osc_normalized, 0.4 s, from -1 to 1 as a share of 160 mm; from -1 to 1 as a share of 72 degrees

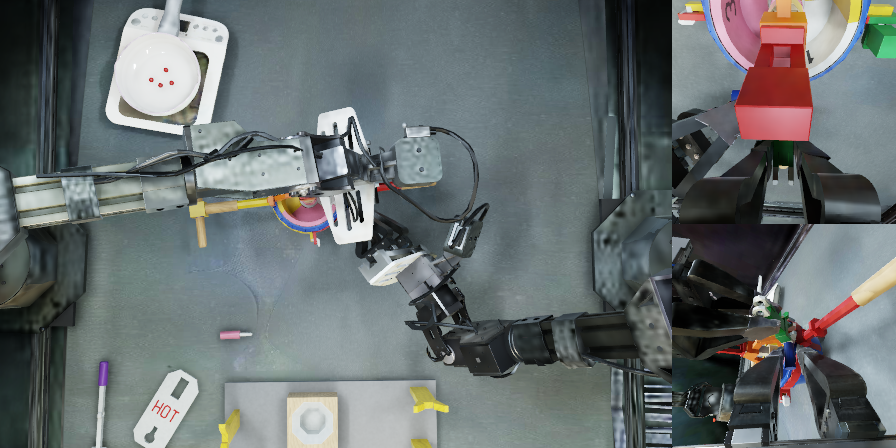R 70 -22 87, 81 54 -24, 7 -48 -87, 11. L 100 -33 117, 4 -36 -93, 99 14 -1, 13. Camera 0 7 849, 7 0 -100, 0 -100 0

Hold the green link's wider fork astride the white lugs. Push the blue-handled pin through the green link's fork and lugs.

[-0.041, -0.029, 0.014, -0.003, -0.001, 0.000, 0.18, 0.006, 0.006, 0.000, 0.003, 0.001, -0.003, 0.99]
